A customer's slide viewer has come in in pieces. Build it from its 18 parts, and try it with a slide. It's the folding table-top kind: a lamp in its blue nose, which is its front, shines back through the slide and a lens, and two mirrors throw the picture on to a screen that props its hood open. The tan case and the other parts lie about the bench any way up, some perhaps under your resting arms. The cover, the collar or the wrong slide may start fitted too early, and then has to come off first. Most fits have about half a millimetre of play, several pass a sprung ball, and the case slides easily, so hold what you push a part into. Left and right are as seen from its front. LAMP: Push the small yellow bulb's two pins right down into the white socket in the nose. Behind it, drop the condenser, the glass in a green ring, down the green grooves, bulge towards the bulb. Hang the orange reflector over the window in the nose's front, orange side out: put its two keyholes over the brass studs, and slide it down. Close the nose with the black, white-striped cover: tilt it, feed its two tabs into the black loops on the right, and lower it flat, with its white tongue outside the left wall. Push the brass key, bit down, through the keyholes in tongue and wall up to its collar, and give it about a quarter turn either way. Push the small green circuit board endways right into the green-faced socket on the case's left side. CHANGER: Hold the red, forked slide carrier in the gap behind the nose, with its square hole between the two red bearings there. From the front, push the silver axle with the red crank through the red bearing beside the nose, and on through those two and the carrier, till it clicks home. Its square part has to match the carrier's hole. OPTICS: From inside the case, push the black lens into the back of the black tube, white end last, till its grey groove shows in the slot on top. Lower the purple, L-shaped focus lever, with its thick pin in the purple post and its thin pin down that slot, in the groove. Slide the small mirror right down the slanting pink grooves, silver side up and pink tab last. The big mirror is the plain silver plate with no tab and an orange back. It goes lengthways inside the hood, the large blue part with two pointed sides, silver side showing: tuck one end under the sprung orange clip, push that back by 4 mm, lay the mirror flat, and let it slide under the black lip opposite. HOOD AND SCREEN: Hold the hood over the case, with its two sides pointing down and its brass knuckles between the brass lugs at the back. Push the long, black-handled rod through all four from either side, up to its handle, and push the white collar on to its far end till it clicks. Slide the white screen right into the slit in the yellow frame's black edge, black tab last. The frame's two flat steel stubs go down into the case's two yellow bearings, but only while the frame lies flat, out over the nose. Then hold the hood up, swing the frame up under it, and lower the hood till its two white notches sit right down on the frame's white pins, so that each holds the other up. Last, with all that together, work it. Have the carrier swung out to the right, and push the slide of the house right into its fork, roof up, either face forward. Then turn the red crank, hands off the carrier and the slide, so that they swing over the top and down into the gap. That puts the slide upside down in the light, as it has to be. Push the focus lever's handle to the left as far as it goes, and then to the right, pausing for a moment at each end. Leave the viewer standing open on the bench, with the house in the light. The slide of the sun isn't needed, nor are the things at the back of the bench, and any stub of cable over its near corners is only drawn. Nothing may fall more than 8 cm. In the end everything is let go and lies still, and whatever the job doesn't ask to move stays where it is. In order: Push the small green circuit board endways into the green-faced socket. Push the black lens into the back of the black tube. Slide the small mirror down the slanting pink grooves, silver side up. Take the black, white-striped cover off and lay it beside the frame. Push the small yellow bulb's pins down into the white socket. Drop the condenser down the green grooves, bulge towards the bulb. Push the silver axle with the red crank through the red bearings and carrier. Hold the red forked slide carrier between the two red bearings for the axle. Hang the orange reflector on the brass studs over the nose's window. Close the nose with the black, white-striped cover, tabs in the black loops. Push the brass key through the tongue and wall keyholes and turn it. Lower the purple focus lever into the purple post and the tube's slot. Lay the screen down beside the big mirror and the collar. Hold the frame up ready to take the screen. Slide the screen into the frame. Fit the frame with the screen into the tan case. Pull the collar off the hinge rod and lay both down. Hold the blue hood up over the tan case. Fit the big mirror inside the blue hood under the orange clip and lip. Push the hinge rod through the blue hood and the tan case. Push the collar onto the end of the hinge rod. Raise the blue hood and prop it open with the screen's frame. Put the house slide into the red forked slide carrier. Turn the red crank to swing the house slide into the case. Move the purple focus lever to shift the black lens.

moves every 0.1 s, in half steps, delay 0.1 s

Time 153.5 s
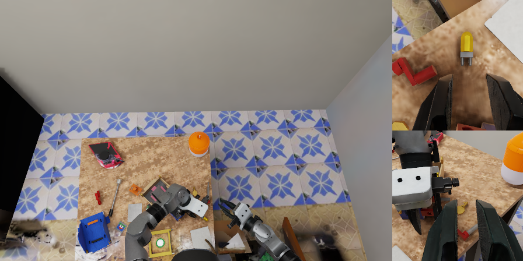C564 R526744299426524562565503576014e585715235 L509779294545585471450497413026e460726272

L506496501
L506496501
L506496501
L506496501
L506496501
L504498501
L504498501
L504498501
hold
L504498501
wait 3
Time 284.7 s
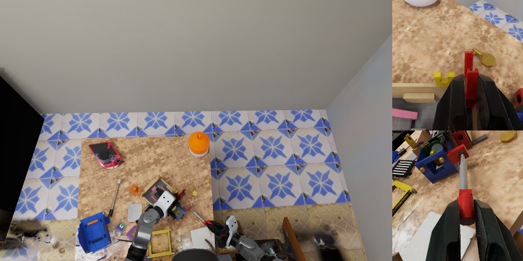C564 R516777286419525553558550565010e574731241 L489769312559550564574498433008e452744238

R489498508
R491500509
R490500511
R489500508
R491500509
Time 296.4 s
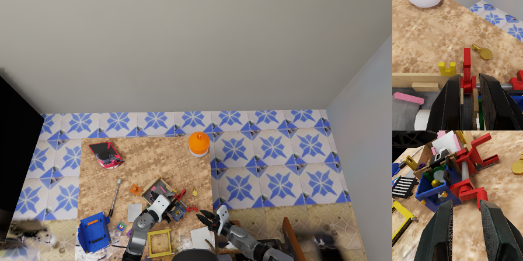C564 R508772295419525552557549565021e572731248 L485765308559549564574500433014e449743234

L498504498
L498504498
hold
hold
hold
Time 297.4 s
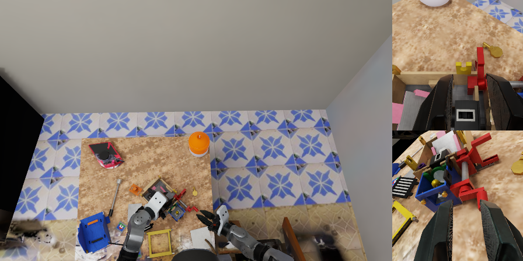C564 R508772295419525552557549565021e572731248 L480762311555554564575504434026e446741237

L431502532491488517500
L423506531489488519500
L412508534487486520500
L436506523492490515500
L433510518488488514500
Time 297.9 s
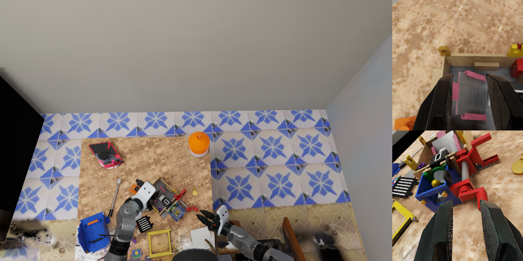C564 R508772295419525552557549565021e572731248 L465762317543564563578509438026e441736244

L425514515484486514500
L408516519479484517500
L433514513484488512500
L437520503480488509500
L439524499479488507500
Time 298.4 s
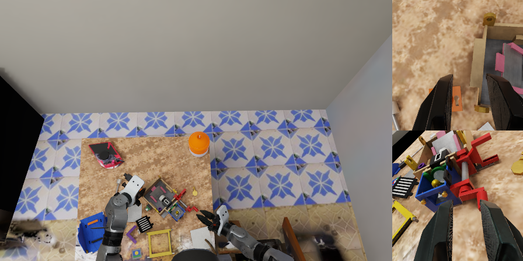C564 R508772295419525552557549565021e572731248 L452766319534575557582507443026e438731249

L436524499479486507500
L454516499485490506500
L466518497487492504500
L472518498490494503500
L472520498490494503500
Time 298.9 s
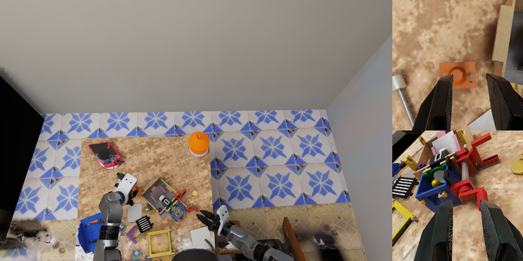C564 R508772295419525552557549565021e572731248 L444771318529583548585501447026e437728252

L476516499492496503500
L480512501493496503500
L486510502
L489508504
L493508505500498502500
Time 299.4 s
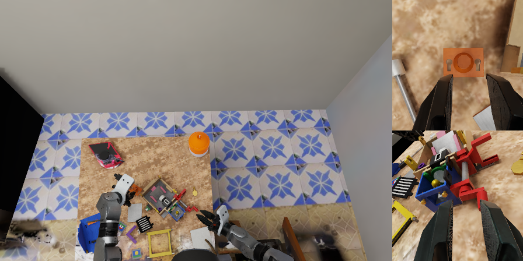C564 R508772295419525552557549565021e572731248 L441775317528585544586498449026e437727253

L492510503
L491508505498498502500
L493502507
L493500505
L493496505
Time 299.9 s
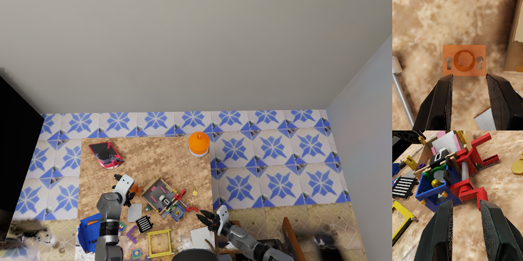C564 R508772295419525552557549565021e572731248 L440777317528586543586497450026e438728254

L495494505
L495496505
L495494505
L495494505
L493494505
L493496505
L493496505
L493496505
L493496505
L493496505
L495496505
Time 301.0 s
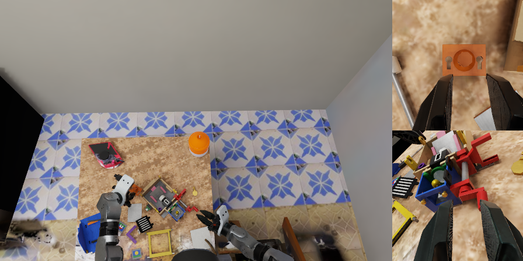C564 R508772295419525552557549565021e572731248 L440777317528586543586497450026e438728254

L497496504
L497498504
L500498502
hold
hold
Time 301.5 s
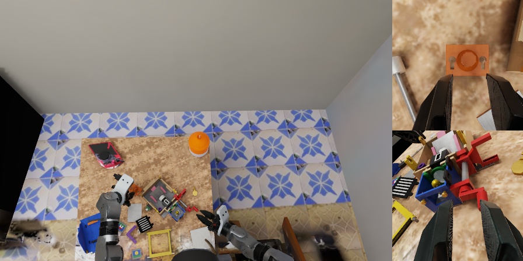C564 R508772295419525552557549565021e572731248 L439777317527586543587498450026e438728255

hold
L502502502
L501506504500498498500
L503510507
L501510506503498496500
L501510506
L501510506
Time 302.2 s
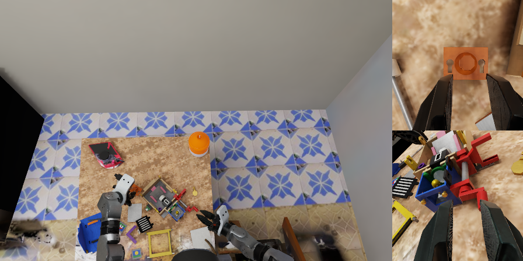C564 R508772295419525552557549565021e572731248 L440778318528586543587497450026e439728255

L501512504
L501508506
L503508507
L503510507
L503512507
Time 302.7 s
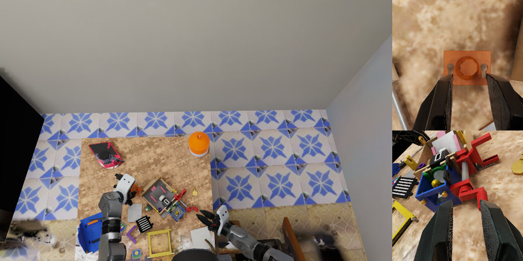C564 R508772295419525552557549565021e572731248 L441780319529585544587496451026e440729256

L503510507
L503510505
L503512505
L505512507
L503510505
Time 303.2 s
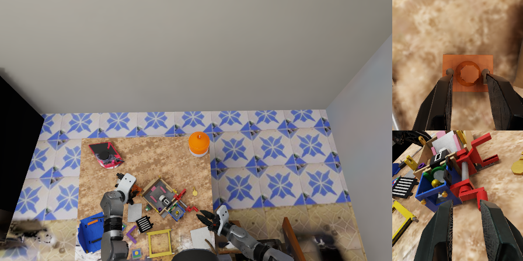C564 R508772295419525552557549565021e572731248 L441782320529585544587496451026e442729258

L502506502
hold
L502502500500500500473
L502500500500502500473
L504500503500502500486
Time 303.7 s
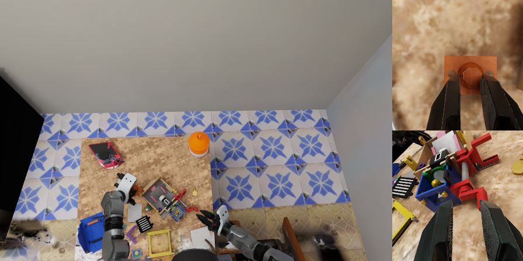C564 R508772295419525552557549565021e572731248 L441783320528585544587496451013e442729259

L502502500500500500487
L502502500500500500487
L502502500500500500487
hold
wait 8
R517486496500500502500 L500492500
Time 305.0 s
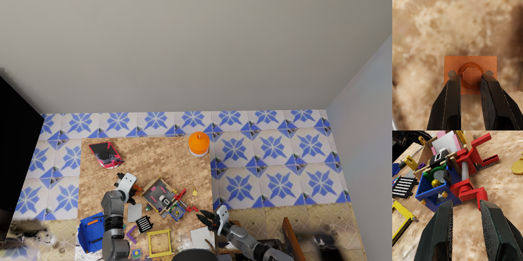C564 R508772295419525552557549565021e573731248 L441783321528585545587497451013e442729259

R534472491499502506500 L498484500
R551458485499502504500 L498480500
R551448483 L493476503
R542454488502498500500 L504470513510504501490
R530462490 L517464523518510503490
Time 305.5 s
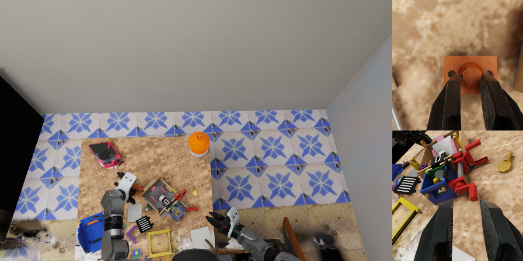C564 R517766292419526553558550564021e579724245 L442781321528585544587497451013e442728258

R513478496 L542440543532520501490
R506490499 L561420555542528500490
R500496502 L583402557553534498490
L596396550555536496490
L606388538558536492490
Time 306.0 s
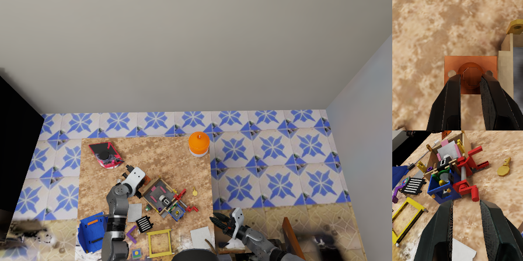C564 R520763291418525552557550565021e581720244 L454768330537573558577511437013e442729257

L609382526556534490490
L610380510555534486490
L609380500555532484490
L606380483554532480490
L603378473552530477490
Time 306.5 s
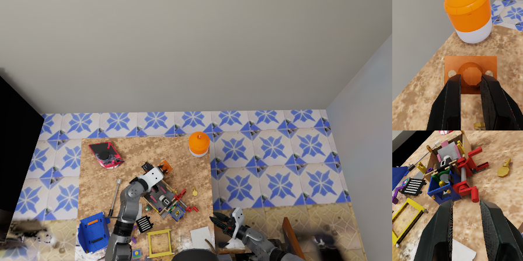C564 R520762291418525552557550565021e581720244 L478747333558544568561532427013e444733256

L595374459552528475490
L592376453550526475490
L584378439551524471490e532528490
L581378431549524469490e536528491
L580414435540522478490
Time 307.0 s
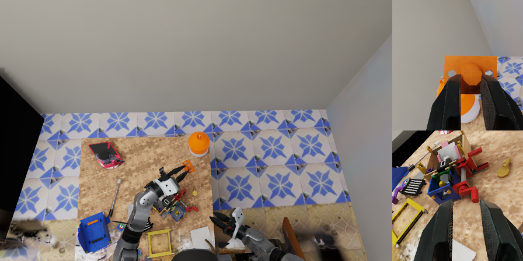C564 R520762291418524552557550565021e581720244 L499722324577507563554546429013e449737254

L583450441530518488490
L582532465501516510490
L573588484480516527490
L555632498463514543490
L547646495459514547490
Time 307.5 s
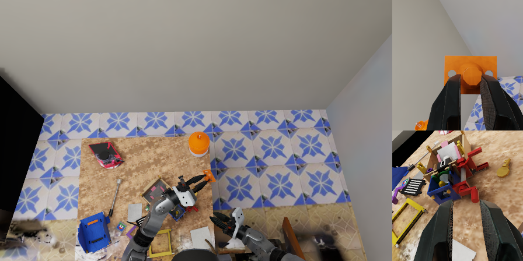C564 R520762291418525552557550565021e581720243 L516723316585505552543550425013e455740254

L533650483454514550490
L524650475452516552490
L507648463450516553490
L494646457449514557490
L483630451452512554490
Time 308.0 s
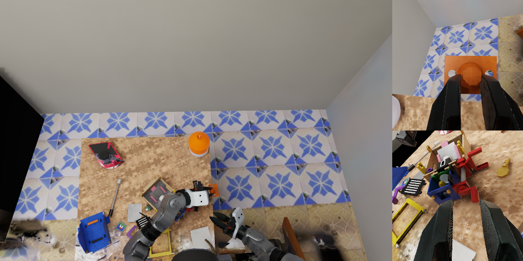C564 R520762291418525552557550565021e581720243 L521755311579552532517532407013e457737260

L472614454454510552490
L468590457461508543490
L467572463468504538490e517496509
L472550472478502527490e514500504
L478532483485502520490
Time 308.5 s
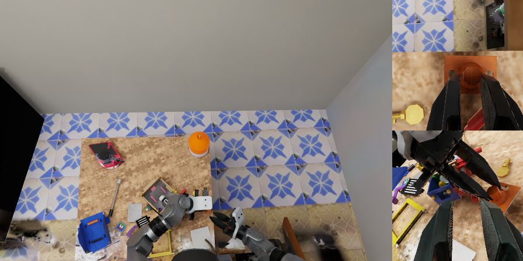C564 R520762291418525552557550565021e581720243 L516777301558581506504505400013e460735263

L487514492492502511490
L494504501497500506490
hold
L499496506
L501496504
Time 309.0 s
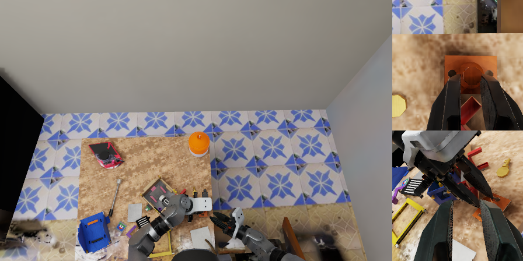C564 R520762291418525552557550565021e581720243 L513780299552586501503499400013e461735264

L501494504
L501494504
L501494504
L501494504
L503494505
L503494505
L503494505
L503494505
L501494504
L501494504
L503494505
L503494505
L503494505
L501494504
L501494504
L503494505
L503494505
L503494505
L501494504
L501494504
L503494505
L503494505
L503494505
L503494505
L501494504
L501494504
L503494505
L502496502
L500498502
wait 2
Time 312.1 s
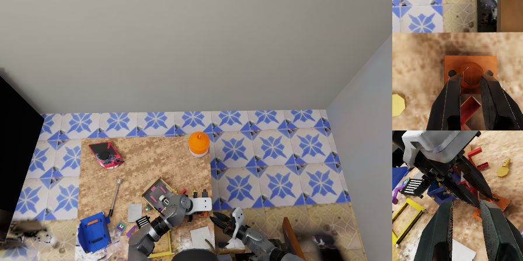C564 R520762291418525552557550565021e581720243 L513781299551586501503499400013e461735264

L504496501
L504496501
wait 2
L502502502
L503506505
L501508506
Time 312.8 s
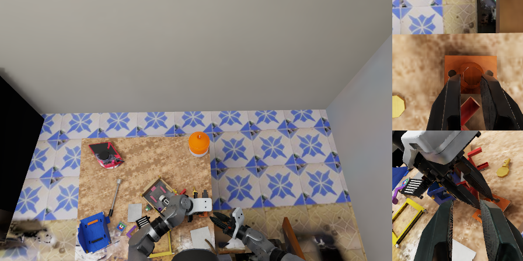C564 R520762291418525552557550565021e581720243 L513781298552586501502500400013e461735264

L501510506
L501510504
L501508504
L500506502
hold
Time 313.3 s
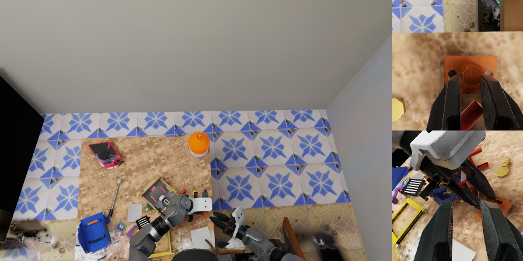C564 R520762291418525552557550565021e581720243 L513783299552586501503500400013e461735264

hold
hold
L500502500500498502514
L500502500500498502509
L498502500498498502506
hold
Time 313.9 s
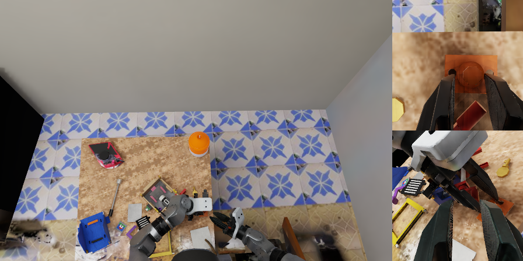C564 R520762291418525552557550565021e581720243 L513783299551586502503500400022e462735264

hold
hold
L498488502
L494476501500502498500
L490462501
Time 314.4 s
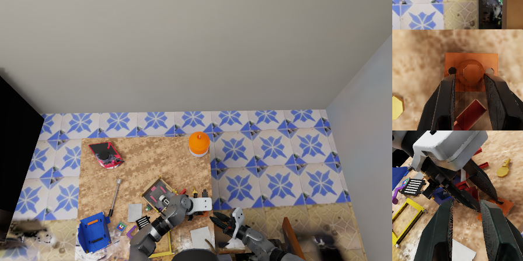C564 R520762291418525552557550565021e581720244 L513783299551586501503499400022e461735264

L483454504
R496496501499480496506 L469444504
R492490503495460491506 L457438502
R489498504490440482500 L427428499
R492508501487432478500 L410418497
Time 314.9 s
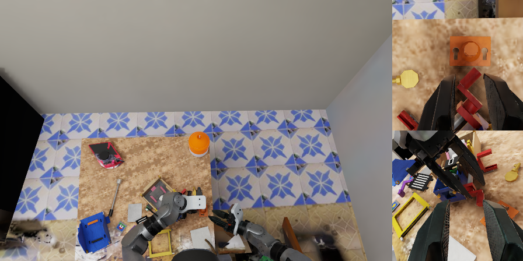C564 R518760292412526539547548574026e580718248 L505773299550586502503500400022e454732264

R494520499486428470500 L399416497
R496524497487428462500 L406418492
R500526500491432454500 L422430495
R501526504493438448500 L432438498
R503526507498444443500 L452454499e460456484
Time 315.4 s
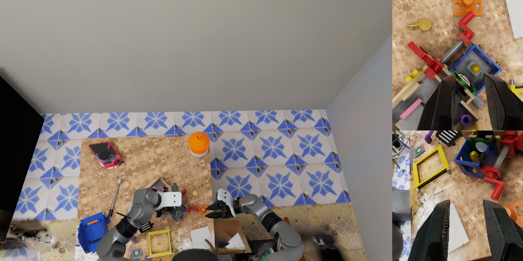C564 R515762293413548487512546588026e572714265 L485758299550586501503500400022e439724260

R505526509503446440500 L462464500e466456487
R506524513510452435500 L482478499
R508524517514458431500 L496490499
R507522519523468427500 L498494502
R507522521527472427500 L495494503
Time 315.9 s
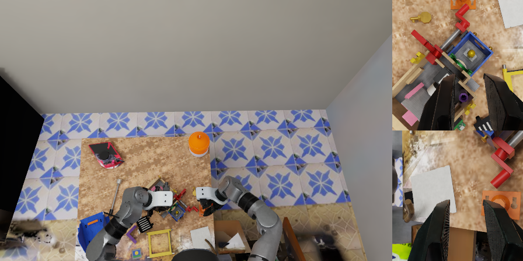C564 R512766294453580462494540592026e556708278 L479753298552586500501499400022e434718258

R506520525535482426500 L493494505e490478499
R504520525541486427500 L493494505e490476499
R508518529549496430500e413502501 L494496501
R508518531552502435500e410516491
R505514533547506452500 L495496503
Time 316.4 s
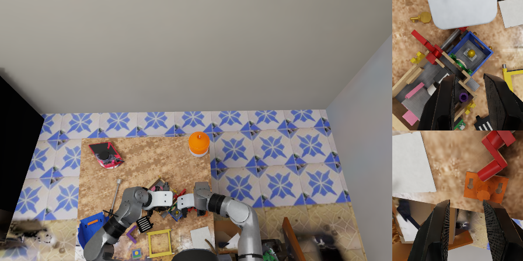C564 R511772295506598481494519598026e537705282 L479753298552586500501499400022e433716258

R508512531539508465500 L495494503
R514502530527508480500 L495494503
R509496522516504490500 L495494503
R509492520511502496500 L495494505
R506492517507502497500 L495494505
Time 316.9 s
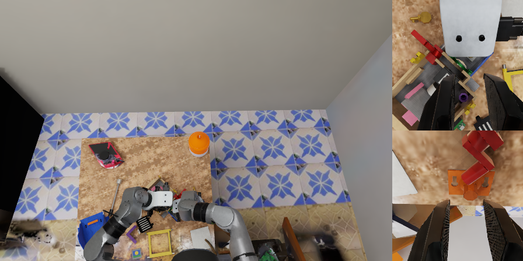C564 R511775298523597498498502600026e527709280 L479753298552586500501499400022e433715258

R504492515507502497500 L495494505
R502494512507500497500 L495494505
R502492512506500499500 L495494505
R502492512506500499500 L495494503
R502492512 L495494503
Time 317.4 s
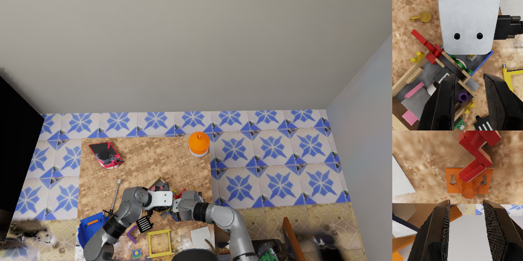C564 R511775298524597499499502600026e527709280 L479753298552586500501499400022e433715258

R500494512 L495494503
R500494512 L495494503
R500494512 L495494503
R500494512 L495496503
R500492512 L497496504
R500492512 L497496504
R500494512 L497494504
R500494512 L497494504
R500492512 L497494504
R501494510 L497496504
R501494510 L497496504
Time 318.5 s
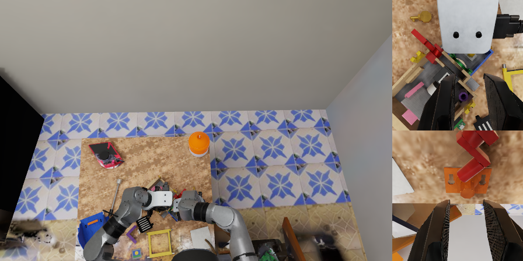C564 R511775298524597499499501600026e528709280 L479753298552586500501499400022e433715258

R501494510 L497496504e496490499
R501494510 L497496504e496490499
R501494510 L498498502
R501494508
R501494508 L496498501
R501494508 L496498501
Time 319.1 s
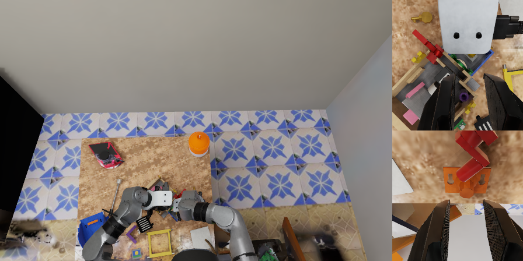C564 R511775298524597499499501600026e528709280 L479753298552585500502499400022e433714258

R501494508 L495498503
R501494508 L497498504
R501494508 L498498502
R501494508
R501494508
R501496506
R501498504
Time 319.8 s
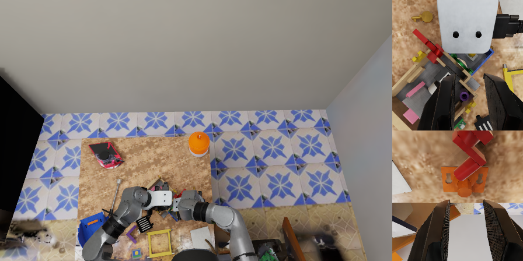C564 R511774299524597500498500600026e528709280 L479753298552585500502499400022e433714258

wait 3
R502504500
R504510501
R504514499
R507518497
R505518497
R505518497
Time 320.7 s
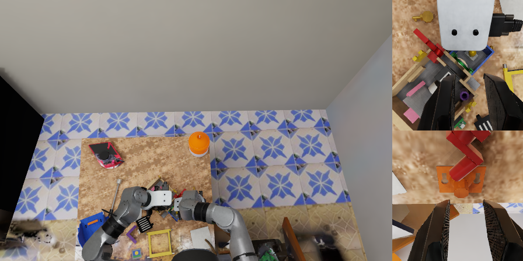C564 R512776300524597501499499600026e528710280 L479753298552585501502500400022e433714258

R504518499
R503518496
R503518496
R505518497
R505520497
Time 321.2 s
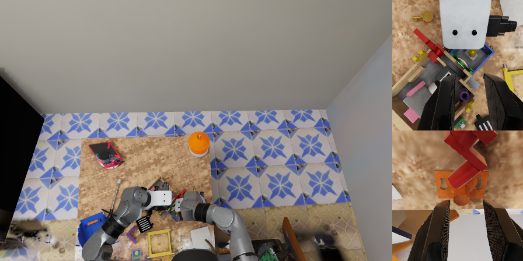C564 R513779300524597502499499600026e528712279 L479753298552585501502500400022e433714258

R503518496
R501512496
R500508498
R501506496500498502474
R501506496498498502474
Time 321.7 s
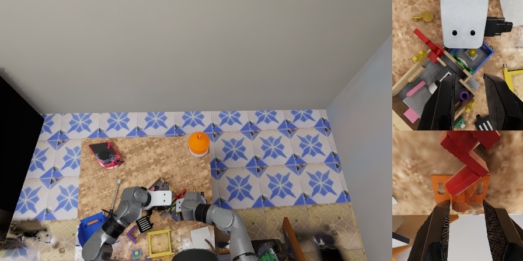C564 R514781300524597502499498600020e528713279 L479753298552585501502500400022e433714258

R499504494498498502487
R499504492498500500488
R499504492498500500488
R499506494498500500488
R497506492
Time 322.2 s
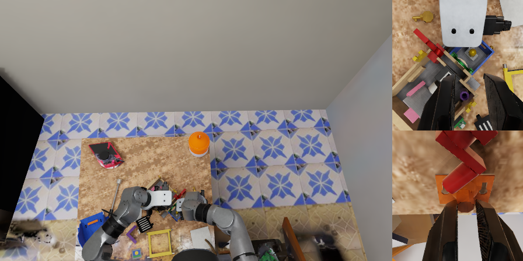C564 R514781300524597503499497600013e528713279 L479753298552585501502500400022e433714258

R497506492
R499506492
R499506492
R499506492
R499504494
R499504494
R499504494
R498488498
R500472500500500502490
R508460499497510520490
R514456498497518536490
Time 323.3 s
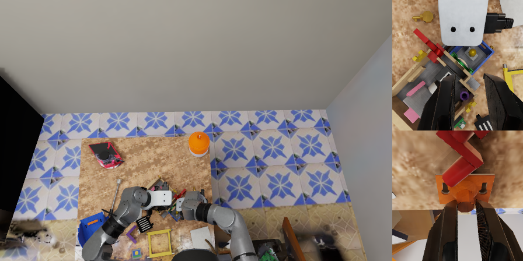C564 R515778301523597503499498600013e531712279 L479753298552585501502500400022e433714258

R517458494499528550490
R506460487501532559490
R507456491512540558490 L497514508505512509516
R506450499522542554490 L496528516510526516516
R508444503532546543490 L491550523516544531510
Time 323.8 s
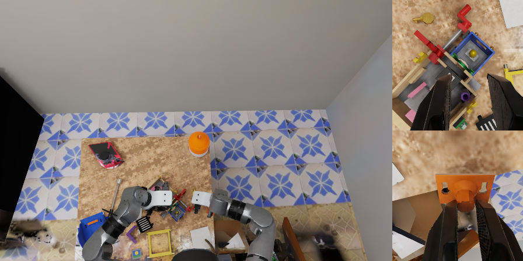C564 R523772299491600503527499596013e555713277 L479753299551586501499501400032e433714259

R514438512541550534490 L487564522519556539500
R518438515545546523490e543532452 L485568522517562547500e534496541
R524440514545542513490 L481568519515564551500e538494542
R514454504533530507490 L481564517511560550500
R507464497523522505490 L482560514509558550500
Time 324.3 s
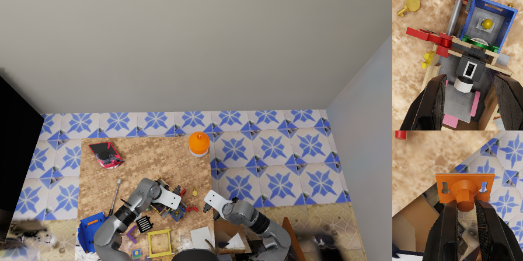C564 R529764301483591537559480578013e567721266 L478764304525597497457508410037e440714267

R500476498514510504490e521482495 L482546512506544541500
R495488495505504505490e520474499 L482534510505534533500
R494496497 L485520506503518521500
R487500492499498506490 L492510503501510510500
R492496497 L496504501501504506500
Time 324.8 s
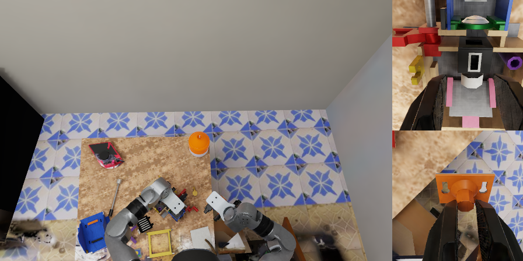C564 R530761301485588545565474571013e570720264 L476771307502600498434500425037e447714271

R494496497
R498496498
R498496498
R498498498
R496498497
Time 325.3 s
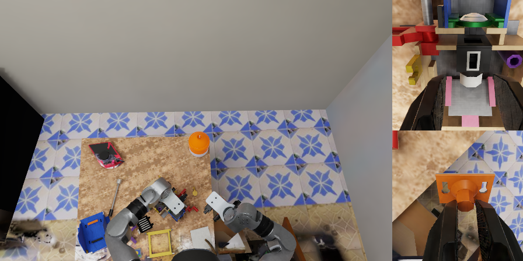C564 R529761300484588545565475571013e570720264 L475772307501600498433499426037e447714271

R496496497
R496496497
R496496497
R496498497
R496498497
